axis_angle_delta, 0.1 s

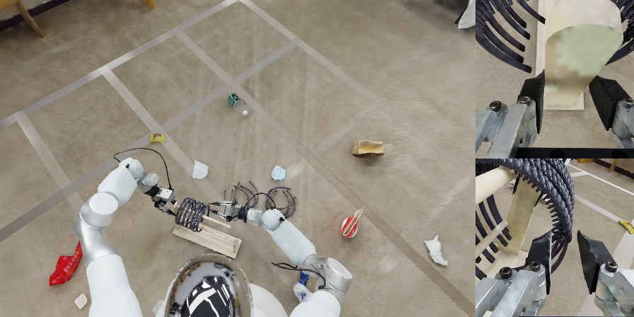R 477 85 196, 25 94 -22, 95 -19 26, 23. L 456 232 164, -33 -56 -76, -93 34 16, 38. Camera 57 -30 1510, 45 0 -89, 3 -100 2

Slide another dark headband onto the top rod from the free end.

right position: 0.0 0.0 0.0; rotation: 0.34 -0.88 -0.33 0.1; gripper: 2.3
left position: 0.0 0.0 0.0; rotation: 0.91 0.19 -0.37 0.1; gripper: 0.0
